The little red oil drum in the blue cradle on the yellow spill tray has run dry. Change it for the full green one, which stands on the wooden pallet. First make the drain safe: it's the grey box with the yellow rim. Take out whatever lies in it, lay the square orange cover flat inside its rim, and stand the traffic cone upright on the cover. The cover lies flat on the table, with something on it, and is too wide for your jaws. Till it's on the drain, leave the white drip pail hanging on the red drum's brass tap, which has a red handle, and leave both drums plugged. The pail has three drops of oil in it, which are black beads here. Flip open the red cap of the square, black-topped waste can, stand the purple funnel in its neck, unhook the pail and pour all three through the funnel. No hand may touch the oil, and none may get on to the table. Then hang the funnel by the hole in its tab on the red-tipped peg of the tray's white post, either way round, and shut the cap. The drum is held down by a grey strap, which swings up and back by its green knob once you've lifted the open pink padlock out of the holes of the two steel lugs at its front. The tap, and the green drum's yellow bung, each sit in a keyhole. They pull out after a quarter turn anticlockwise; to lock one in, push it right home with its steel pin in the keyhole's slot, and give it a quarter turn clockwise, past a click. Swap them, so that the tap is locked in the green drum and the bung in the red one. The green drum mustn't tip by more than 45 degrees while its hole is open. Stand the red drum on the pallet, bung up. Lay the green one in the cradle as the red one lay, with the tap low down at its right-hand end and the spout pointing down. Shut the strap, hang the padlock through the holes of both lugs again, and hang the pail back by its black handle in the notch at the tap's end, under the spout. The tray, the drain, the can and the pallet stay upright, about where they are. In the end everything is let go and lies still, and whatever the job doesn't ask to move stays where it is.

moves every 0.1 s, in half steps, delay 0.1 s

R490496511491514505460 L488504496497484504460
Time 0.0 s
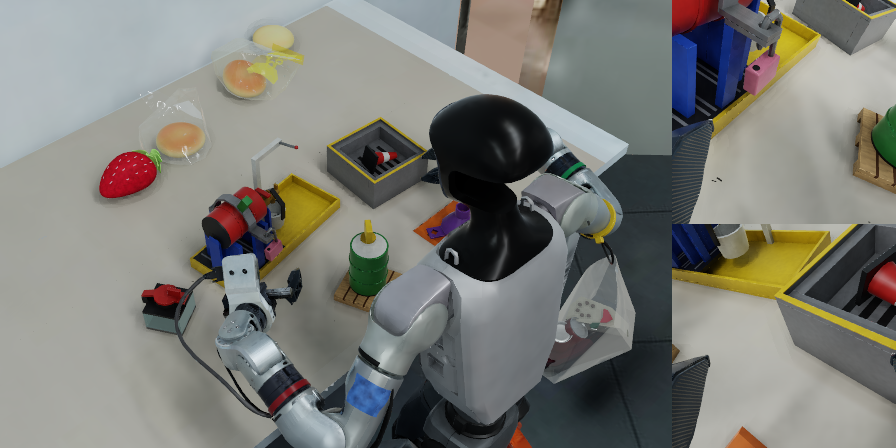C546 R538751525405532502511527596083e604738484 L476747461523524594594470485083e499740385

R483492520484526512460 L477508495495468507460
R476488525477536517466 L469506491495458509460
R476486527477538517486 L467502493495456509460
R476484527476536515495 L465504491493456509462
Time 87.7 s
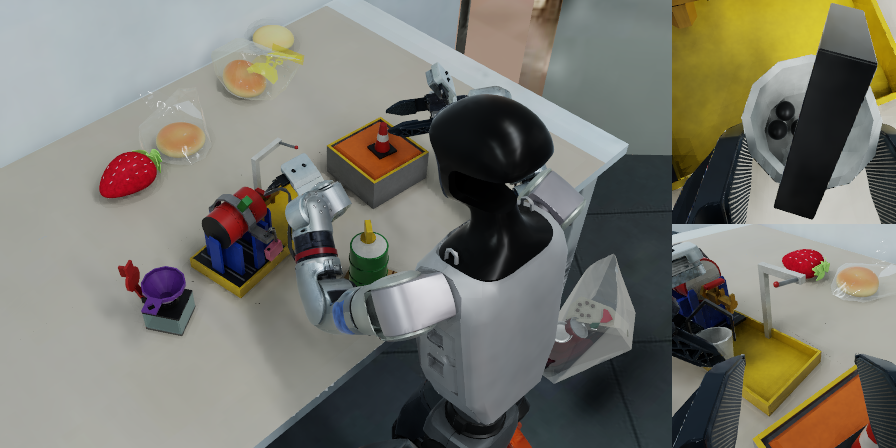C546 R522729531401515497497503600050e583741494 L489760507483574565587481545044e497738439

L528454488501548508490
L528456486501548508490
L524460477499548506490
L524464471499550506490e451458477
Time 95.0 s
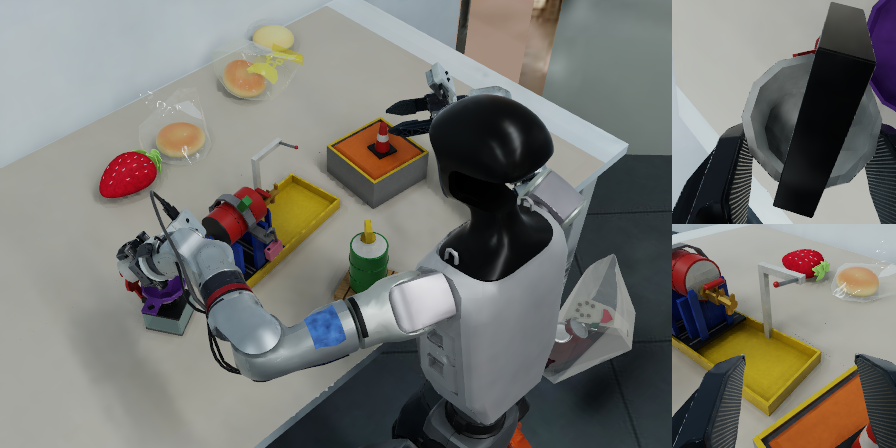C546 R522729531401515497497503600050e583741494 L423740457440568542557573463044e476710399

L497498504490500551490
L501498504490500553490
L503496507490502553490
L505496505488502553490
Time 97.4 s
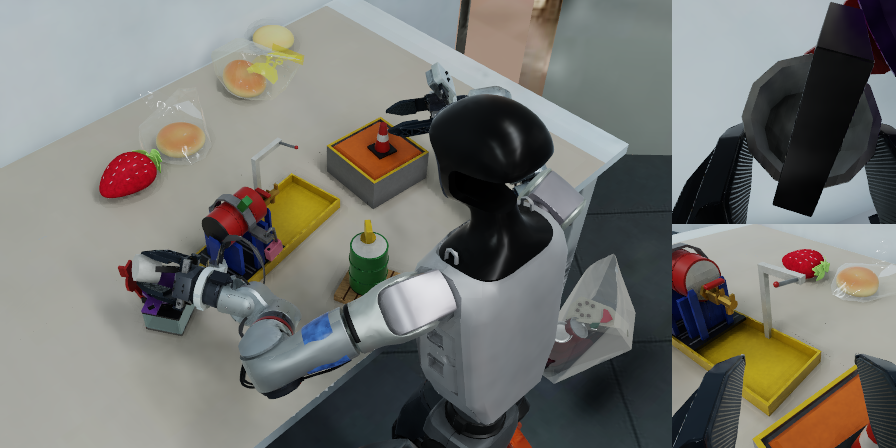C546 R522729531401515497497503600050e583741494 L426742458407504536483583446044e478726405

hold
hold
hold
hold
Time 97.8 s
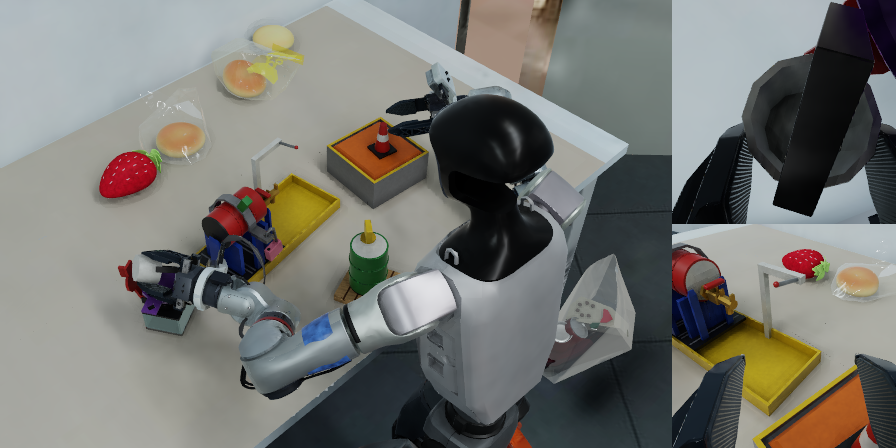C546 R522729531401515497497503600050e583741494 L426742458407504536483583446044e478725404

L494486487503500496490
L486470474507498493490
L483476467517494482490
L484488471526490474490
L485500476531488466490
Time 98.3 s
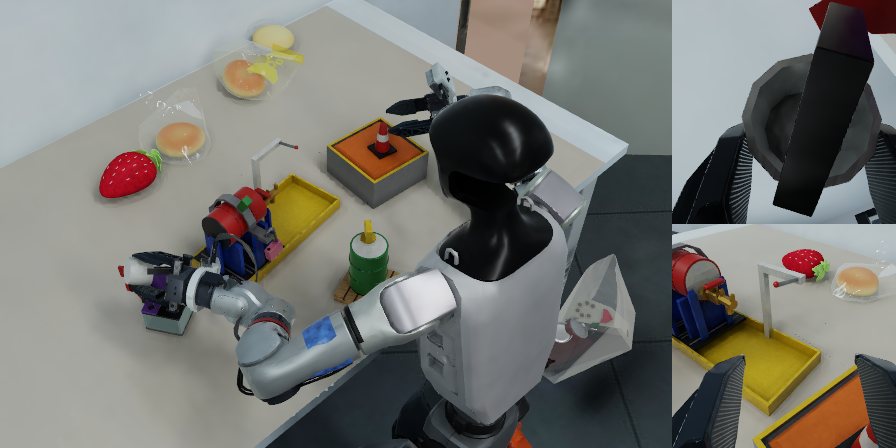C546 R522729531401515497497503600050e583741494 L424739454406508533489586450044e478723401

L483498475533486466490
L484498473535486467490
L484498473535486467490
L484496473535486467490
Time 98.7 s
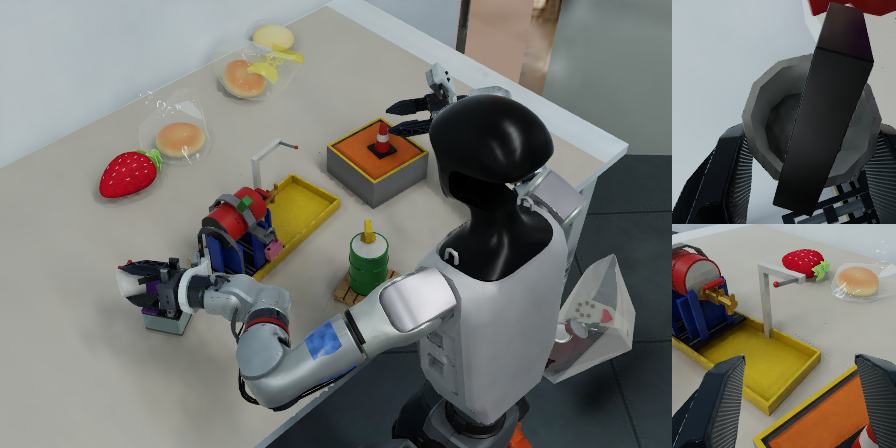C546 R522729531401515497497503600050e583741494 L421741448407523527515594470044e479723397

L483494475535486469490
L486496474533486466490
L486496474533486466490
L486500474533486466490
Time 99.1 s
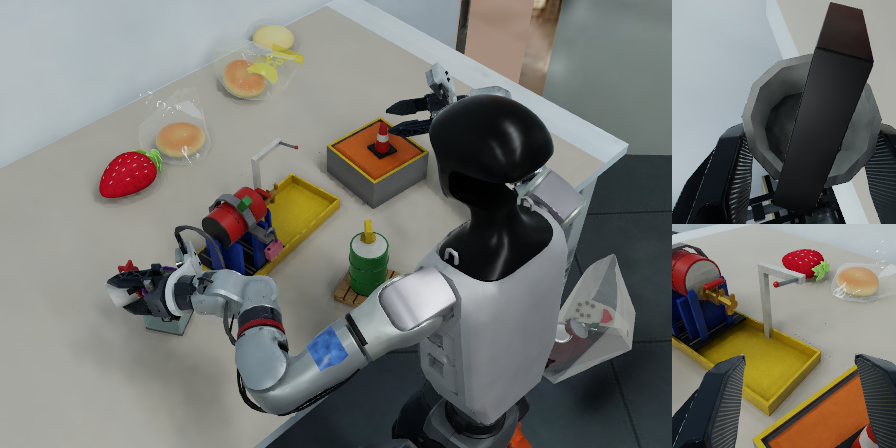C546 R522729531401515497497503600050e583741494 L419741444410535525533594488044e480723395

L486500474533486466490
L487504476535486467490
L491510478535486467490
L495514481535486467490
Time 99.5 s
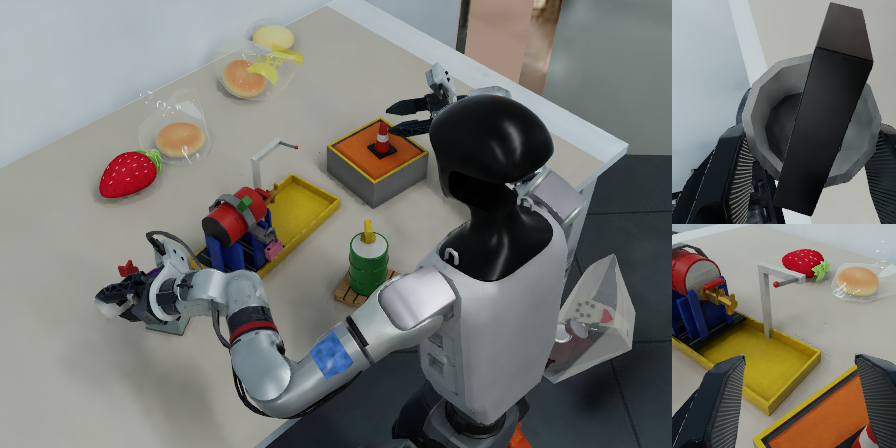C546 R522729531401515497497503600050e583741494 L417742440416548524551585509044e481723394

L499518482534486465490
L503522482534486465490
L504526484533486466490
L508532485533486466490
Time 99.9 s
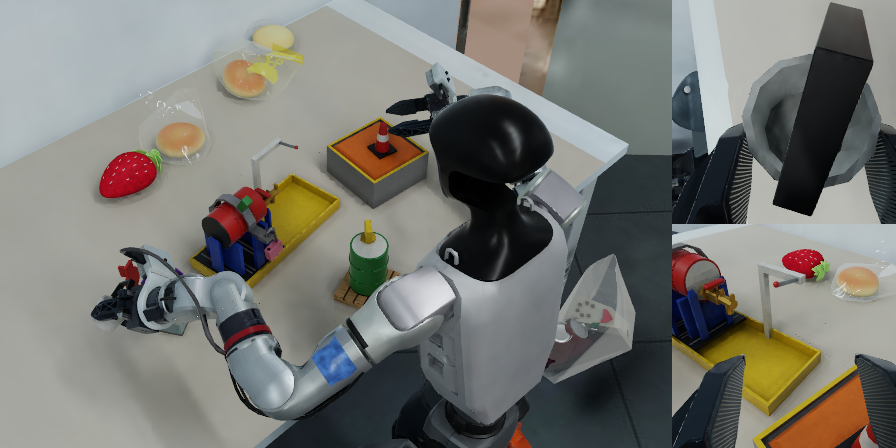C546 R522729531401515497497503600050e583741494 L417745436424559527565570530044e481725394

L510534487533486466490
L510536487533488466490
L512536490533488466490
L512536490533488466490
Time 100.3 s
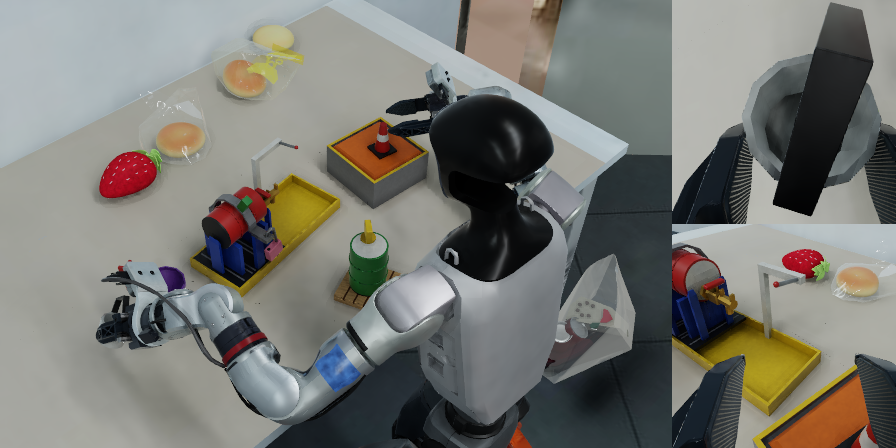C546 R522729531401515497497503600050e583741494 L418752434434568533574548548044e483728394

L511534492533488466490
L513536492533488466490
L513536492533488466490
L513536492533488466490
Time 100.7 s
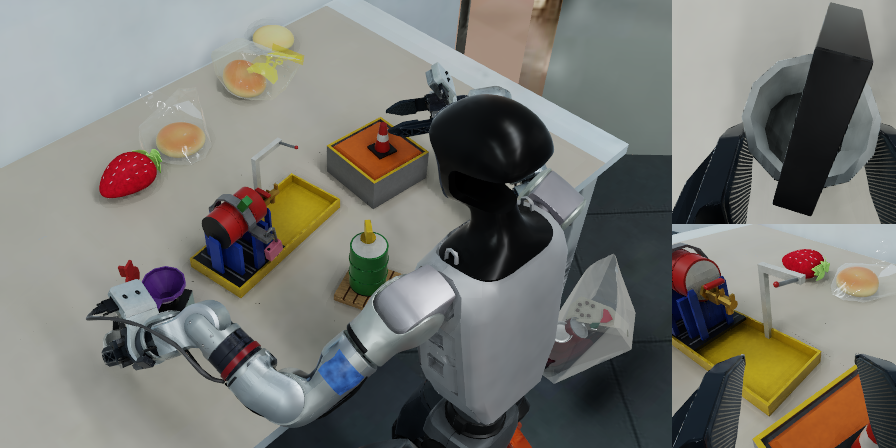C546 R522729531401515497497503600050e583741494 L420759431445573541575522562044e484731394

L513536494535488467490
L511536496531490470490
L510532499526494477490
L508526503519496483490
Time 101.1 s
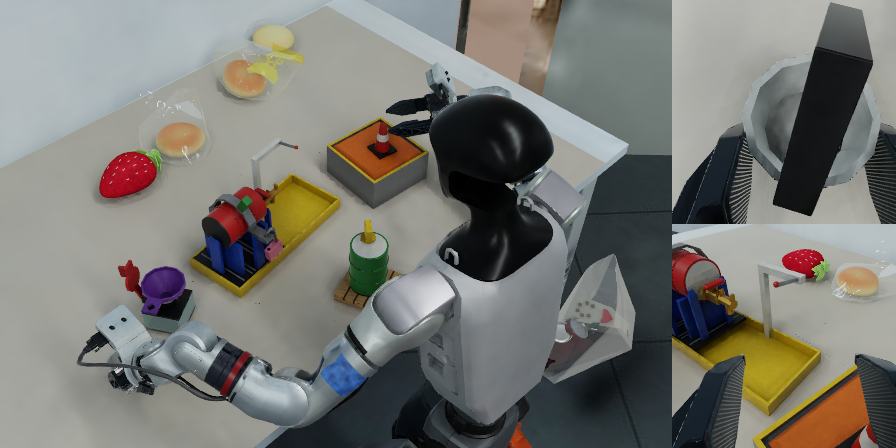C546 R522729531401515497497503600050e583741494 L422766428456575550570494571044e485732395

L505516507514498490490
L503514507509500495490
L503510508506504499490
L503510510
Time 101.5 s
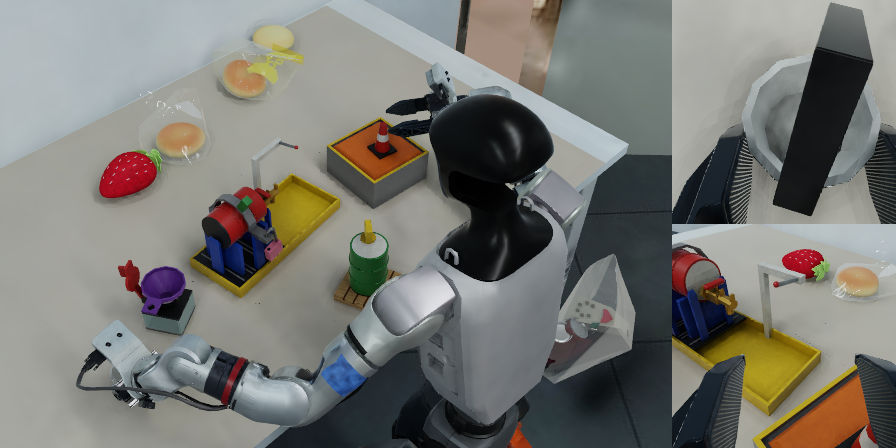C546 R522729531401515497497503600050e583741494 L422770428458574553568487572044e485733396

L503512508
L503514508
L503514507
L505512507
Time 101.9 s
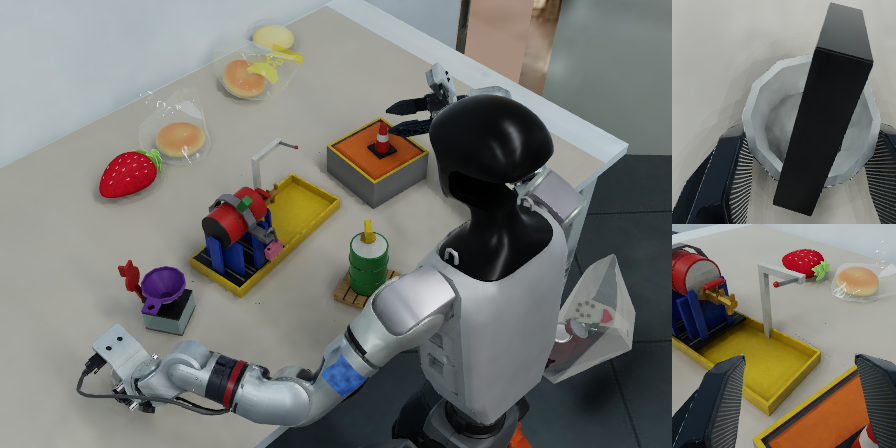C546 R522729531401515497497503600050e583741494 L421771428458572555569486571044e485734396

L507512505
L509512505
L509512505
L512512504
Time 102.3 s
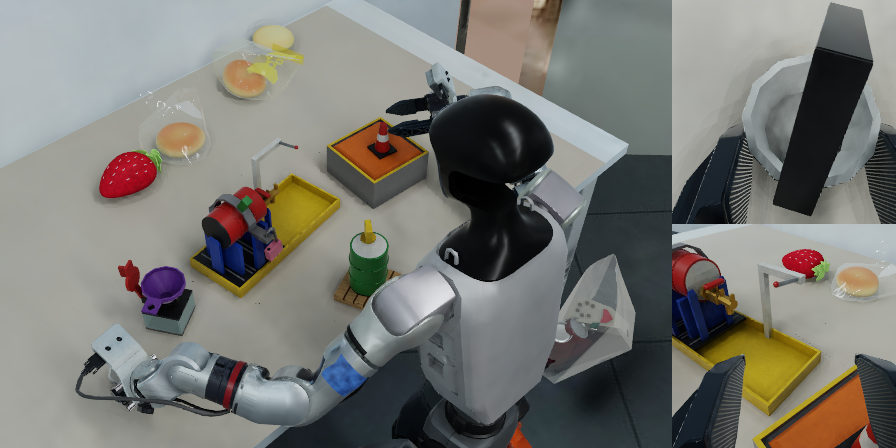C546 R522729531401515497497503600050e583741494 L421771429457572555569487571044e485734396

L512510504
L512510504
L510510503
L510510503
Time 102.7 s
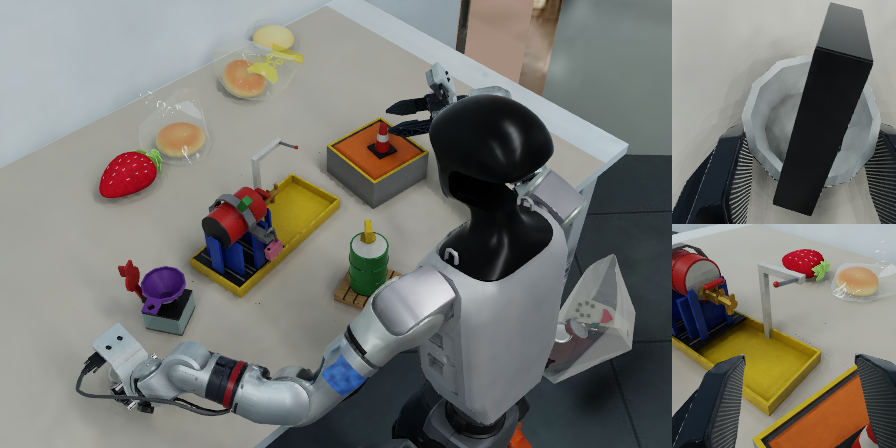C546 R522729531401515497497503600050e583741494 L421771429457572555569488571044e485734396

L508508503
L508506503501500496523
L508504503501500496523
L504494503502500500516
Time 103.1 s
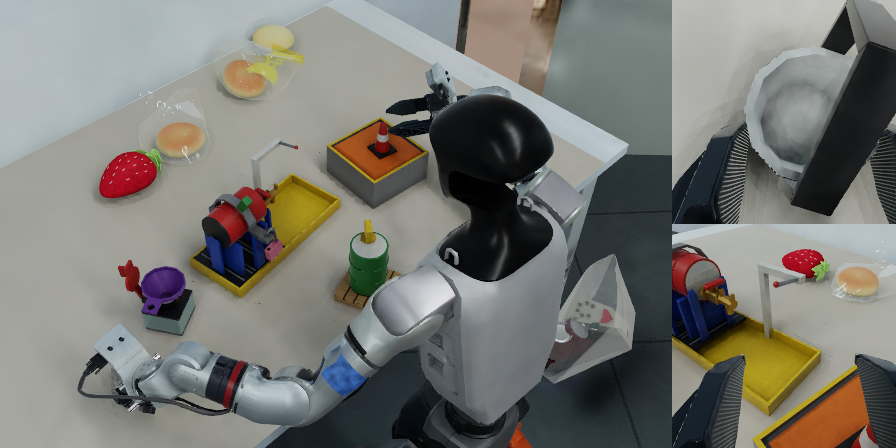C546 R522729531401515497497503600050e583741494 L422772429459573555570487571056e485734396

L501496496
L511466481
L521438467
L514404474497514504500
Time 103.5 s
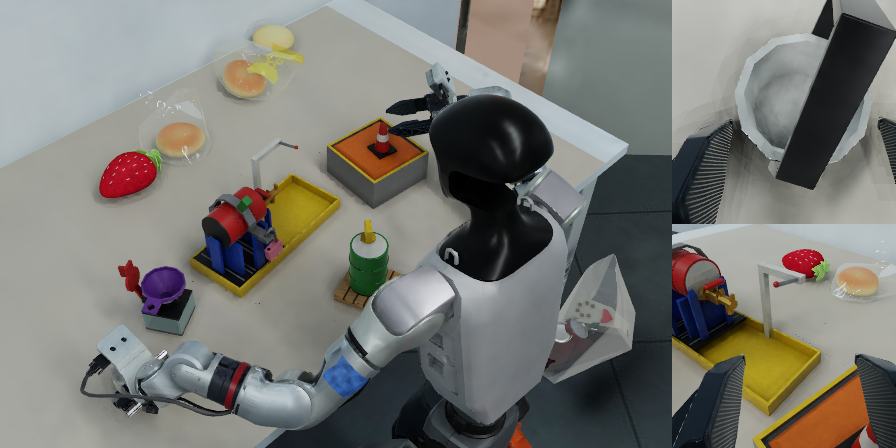C546 R522729531401515497497503600050e583741494 L424772427460575553569486571065e485733394

L497380493498530512500
L491396509495540509500
L489418521493546507500
L491428537491546509500
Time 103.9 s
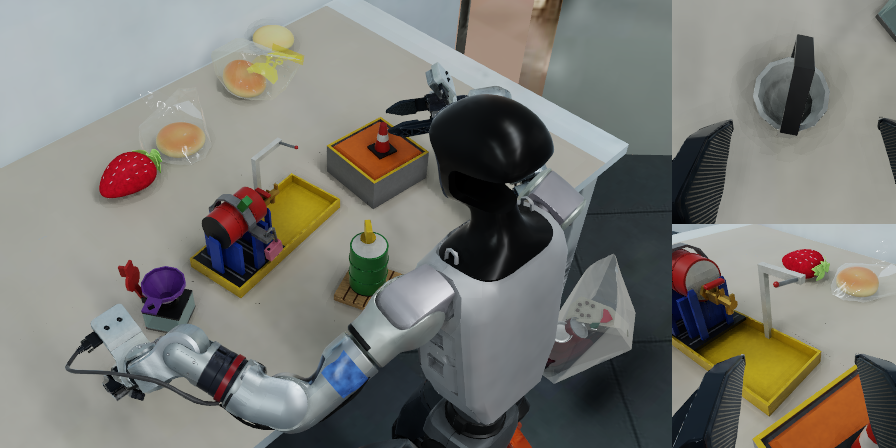C546 R522729531401515497497503600050e583741494 L425755425468575558580489559065e483724389

L503444549487546508500
L518466559489536508500
L527482565491524507500
L531488567493516505500
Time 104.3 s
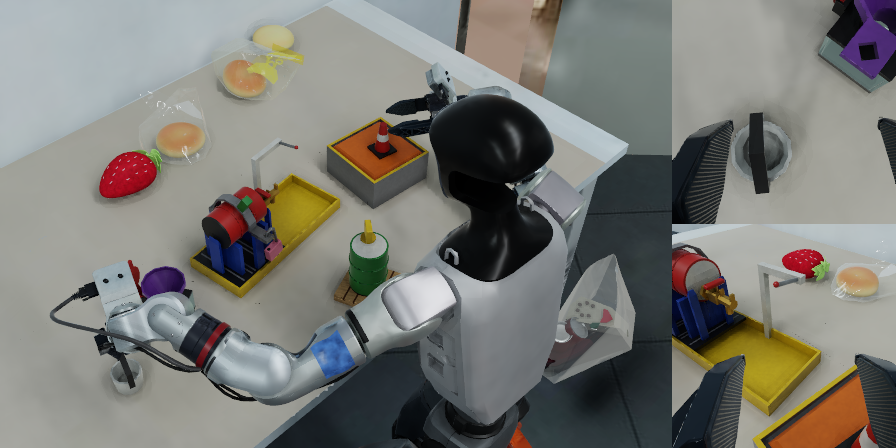C546 R522729531401515497497503600050e583741494 L427746435480577561592494538065e479716394

L520486554497512506500
L514486542497508506500
L511486538499506508500
L510484540501506508500
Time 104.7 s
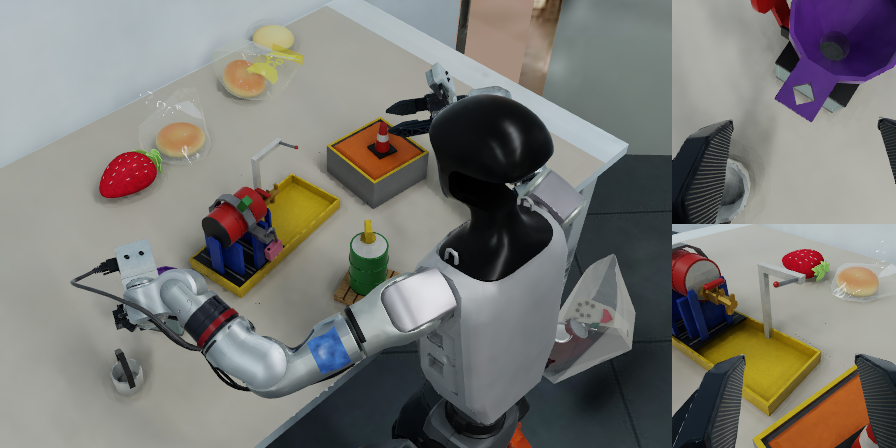C546 R522729531401515497497503600050e583741494 L432747445485579560595494531065e478717397

L508486531501506508500
L504484525501504506500
L501482520501504506500
L499482518501502506500
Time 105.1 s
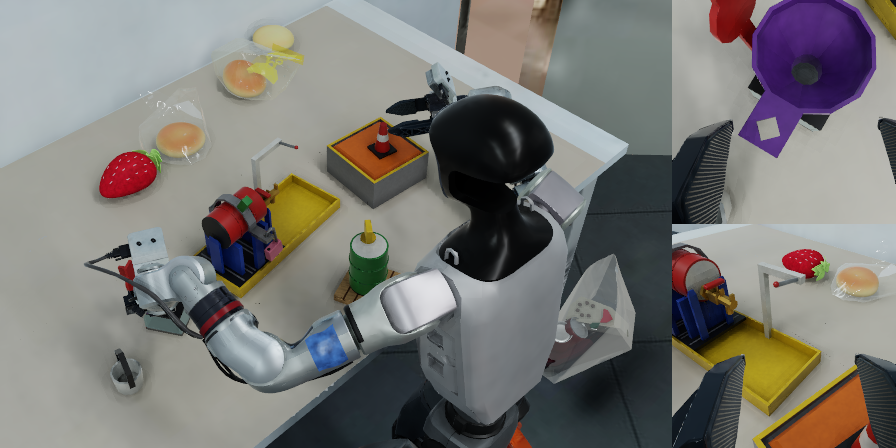C546 R522729531401515497497503600050e583741494 L435747450487579560596495527065e477718400

L499484518501502506500
L499484518501502506500
L499484518501502506500
L496484514503502508500
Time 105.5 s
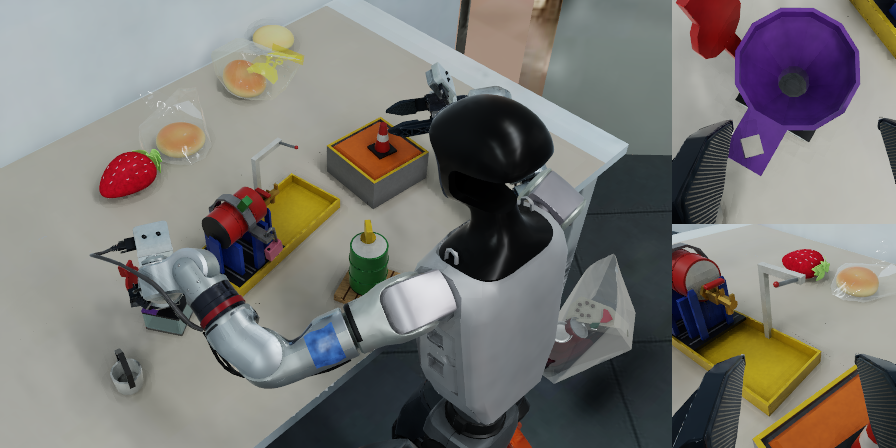C546 R522729531401515497497503600050e583741494 L436747453488580559596495526065e477718401

L495484507503502507500
L491482505503500507500
L492482503503500507500
L490482503503500507500
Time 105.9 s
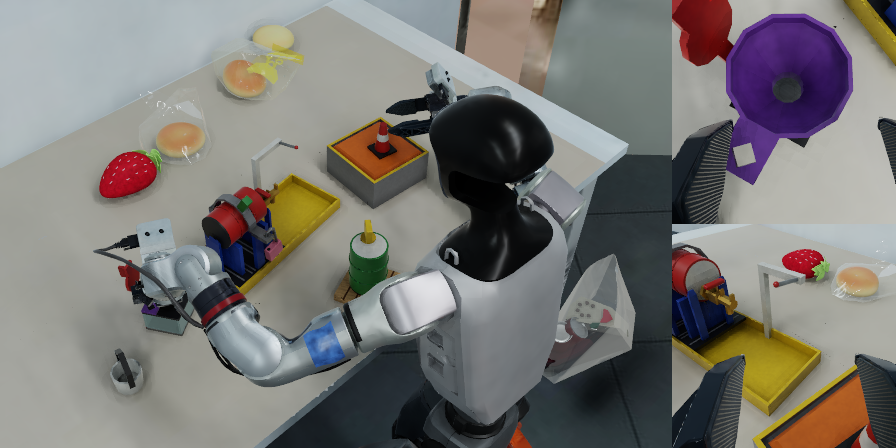C546 R522729531401515497497503600050e583741494 L436747454488580559597496525065e476719402

L492482503503500507500
L492484503503500507500
L494488501
L496490501
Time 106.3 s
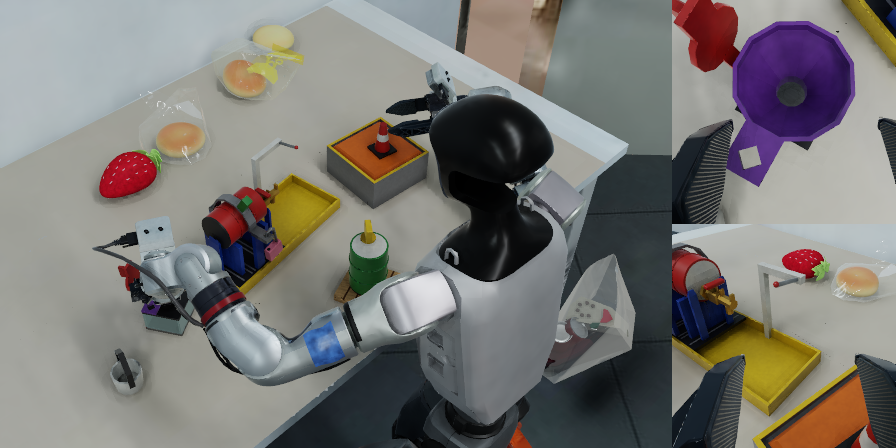C546 R522729531401515497497503600050e583741494 L436746454487579560597498525065e476718402

L498494500
hold
hold
hold
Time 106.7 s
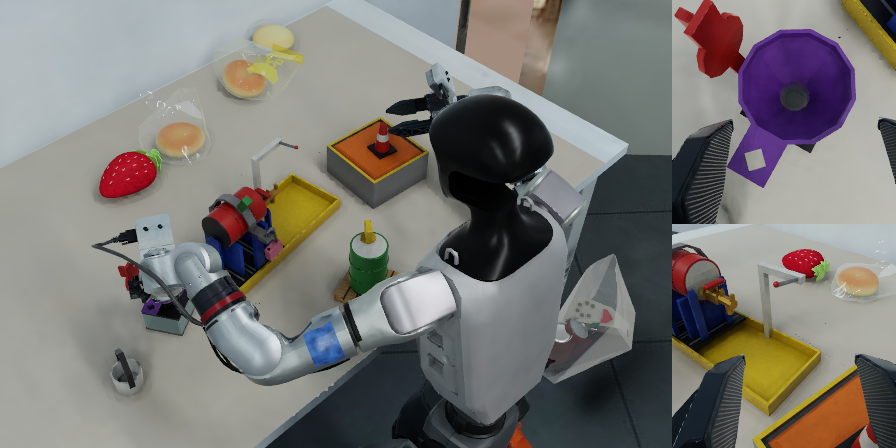C546 R522729531401515497497503600050e583741494 L435745454486579560597498525065e476718402

hold
L496518512500498498517
L491530519498498498517
L491538523498498498510
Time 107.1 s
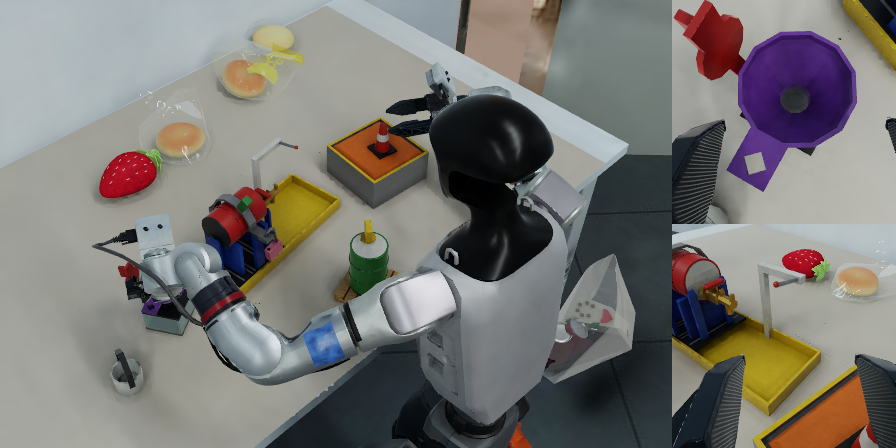C546 R522729531401515497497503600050e583741494 L435746456486578561597498526081e476719403

L491534517
L496528516
L496520516
L500518514
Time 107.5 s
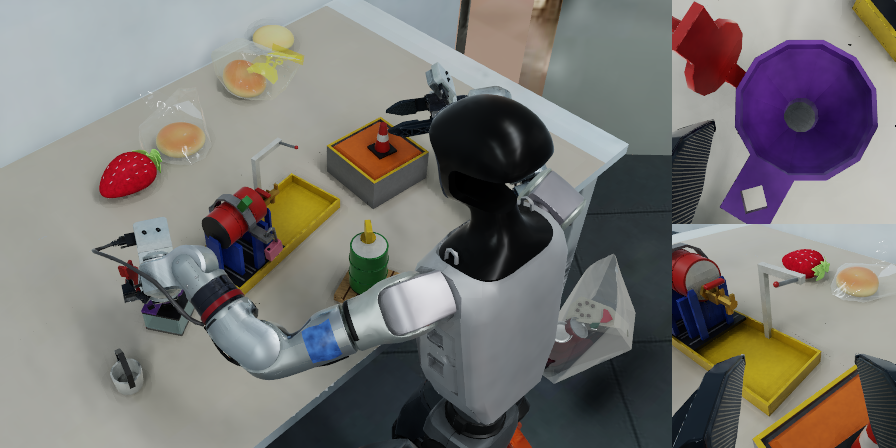C546 R522729531401515497497503600050e583741494 L433751458485579560596498526081e476721407

L500518514
L500518512
L500518514
L500514512
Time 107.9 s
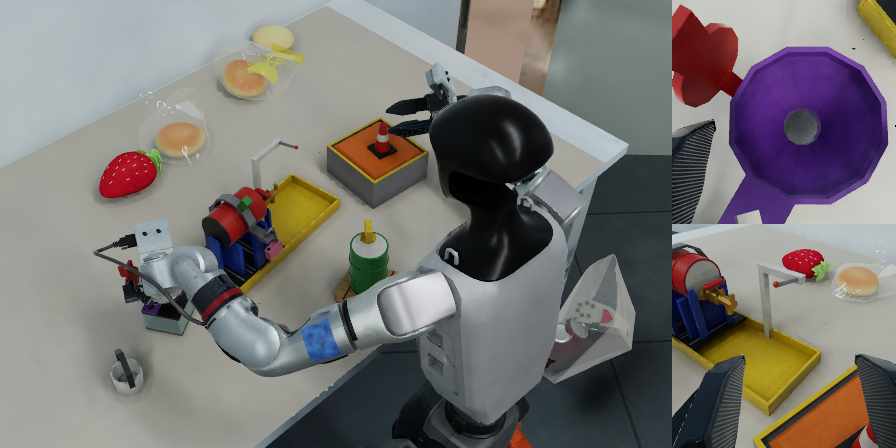C546 R522729531401515497497503600050e583741494 L433753460485579560596498527081e476722408

L501510508
L501506506
L503502505
L503502505
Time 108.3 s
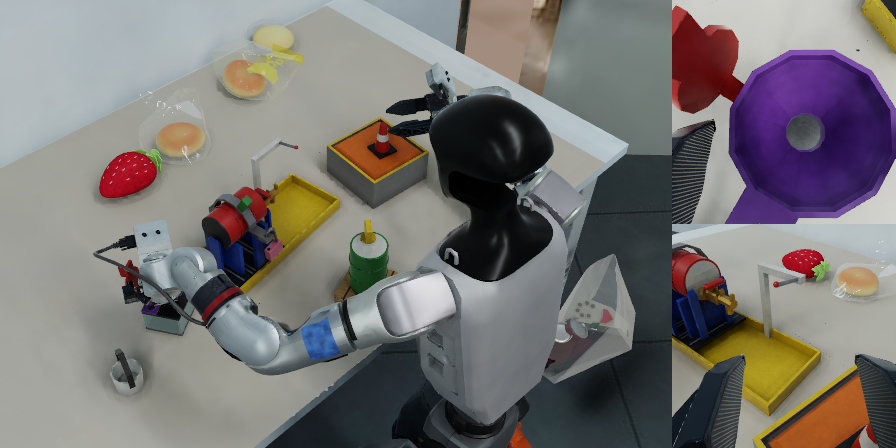C546 R522729531401515497497503600050e583741494 L432754460485579560596498527081e476722409

L503502505
L503502505
L503502505
L504502503
hold
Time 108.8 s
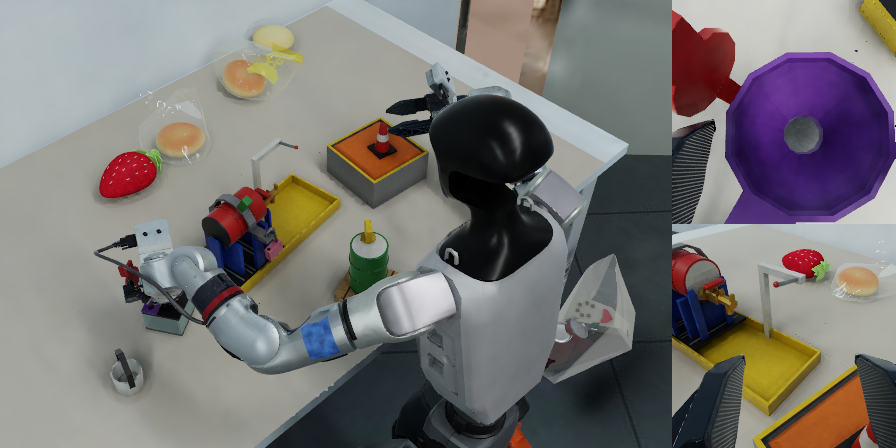C546 R522729531401515497497503600050e583741494 L433754461486579559597498526081e476722409

hold
L502500502498500500477
L500500500498500500477
L500500500500500500487
L500502500500500500492
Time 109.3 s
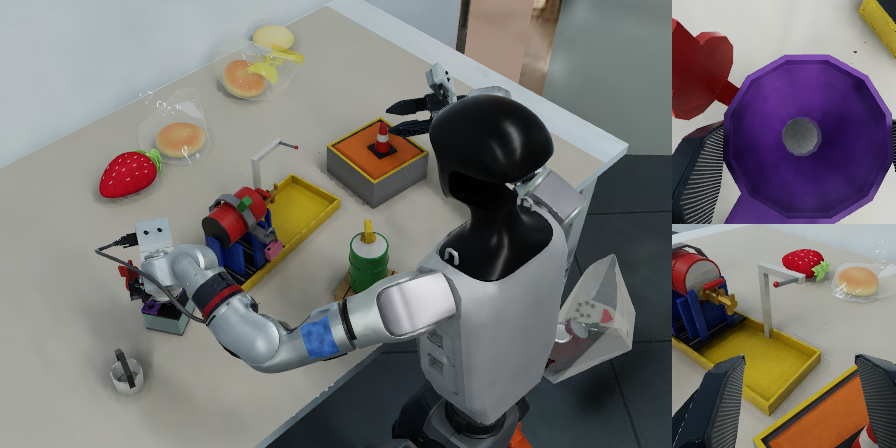C546 R522729531401515497497503600050e583741494 L433754461485579559597498526068e476722410

L500500500500500500492
L500500500500500500492
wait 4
L500472500
L500442500
L508436499499506504490
L518450499499512506490
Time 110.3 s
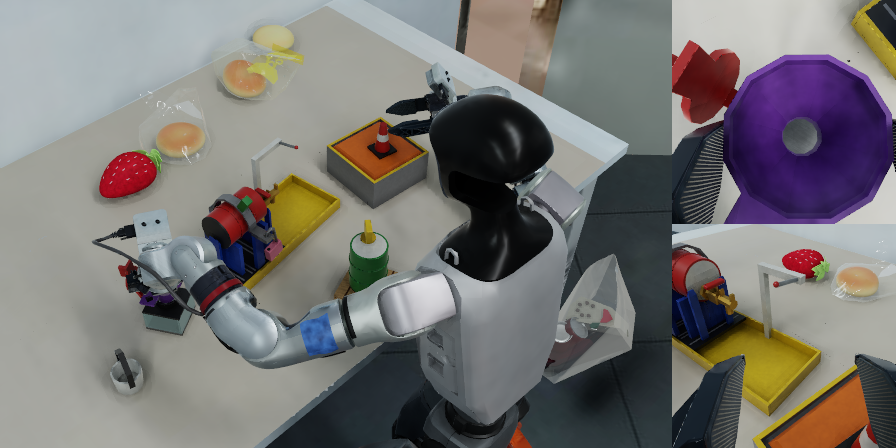C546 R522729531401515497497503600050e583741494 L433748462485579560597499525068e476719409

L540464500498524512490
L556468502498534516490
L566468506501542520490
L567462510503544523490
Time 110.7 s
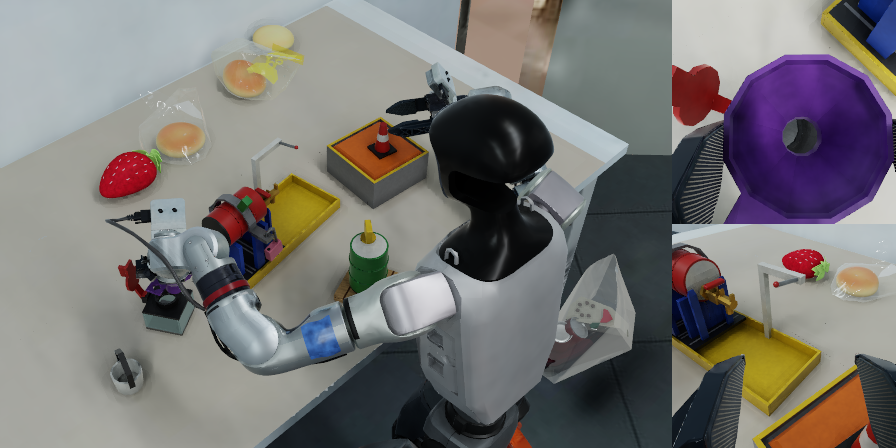C546 R522729531401515497497503600050e583741494 L439743461488580560599506511068e476717405

L567460512505546523490
L567460512503546523490
L566464508503544523490
L566464506503542523490
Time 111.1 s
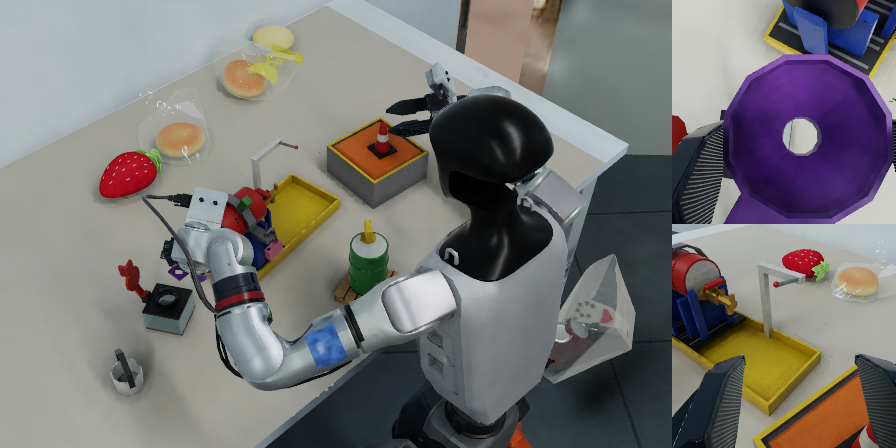C546 R522729531401515497497503600050e583741494 L451738462495578562597519484068e477716399

L563464509503542523490
L563466511503542523490
L560472515502542525490
L558476519502540525490
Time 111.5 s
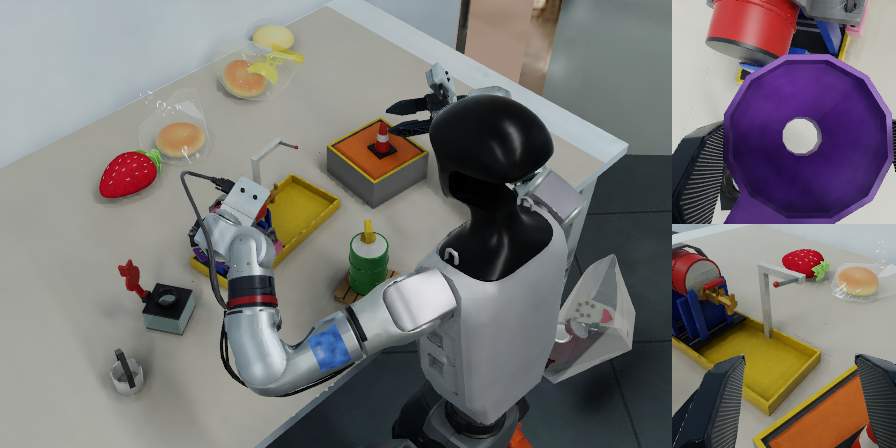C546 R522729531401515497497503600050e583741494 L463732464501577563586532460068e477715396

L553480524504538527490
L551486528502538529490
L546492533504536531490
L543494539504534531490
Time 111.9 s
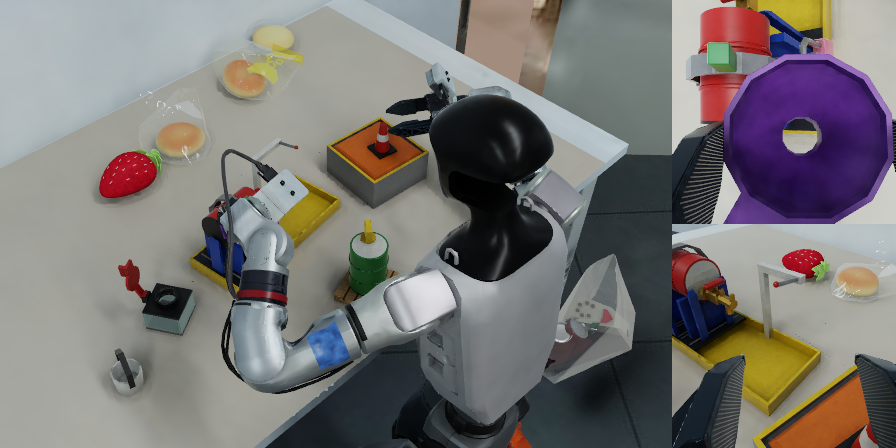C546 R522729531401515497497503600050e583741494 L473729468505576564567545442068e477714398

L542500545504534531490
L537502548505532533490
L535510552505532533490
L533510553505530533490
